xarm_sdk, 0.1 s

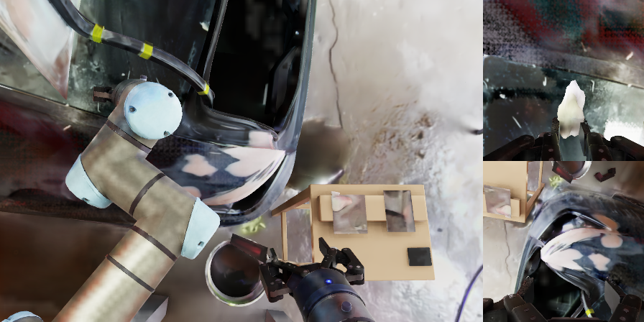R 349 -92 1398, 46 15 -88, -30 95 0, 80. L 623 279 1281, 39 42 -82, -19 91 38, 25. Camera 339 38 2003, 23 -3 -97, 12 -99 6
right.set_servo_cartesian([348.6, -91.5, 1398.1, 179.9, 28.9, -162.6])
right.set_gripper_position(779)
left.set_servo_cartesian([623.4, 279.2, 1280.8, 155.1, 25.6, -179.5])
left.set_gripper_position(240)

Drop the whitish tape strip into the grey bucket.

right.set_servo_cartesian([348.5, -91.6, 1397.8, 179.9, 28.9, -162.7])
right.set_gripper_position(770)
left.set_servo_cartesian([561.0, 262.5, 1245.9, 158.0, 24.4, -174.2])
left.set_gripper_position(4)
